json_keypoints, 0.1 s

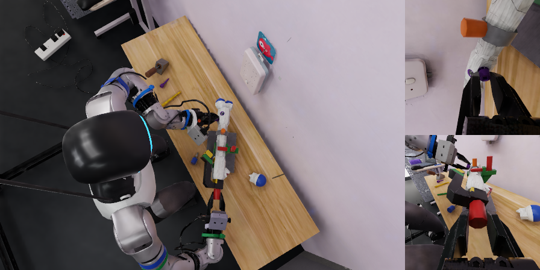R 213 -110 104, 37 92 -15, 92 -38 -7, 22. L 287 137 118, 86 -6 -51, -52 -7 -85, 15. Camera 148 -161 1067, 8 26 -96, 95 -30 0
{"right": {"points": [168.5, -219.7, 122.5, 193.8, -101.7, 105.6, 232.2, -117.7, 102.8]}, "left": {"points": [183.9, 144.5, 179.3, 277.6, 135.7, 102.8, 295.8, 138.2, 132.9]}}

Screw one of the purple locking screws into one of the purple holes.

{"right": {"points": [168.7, -219.8, 122.4, 203.9, -106.0, 104.7, 222.3, -113.7, 103.4]}, "left": {"points": [177.1, 144.4, 165.7, 282.1, 140.6, 105.9, 292.6, 130.6, 132.6]}}
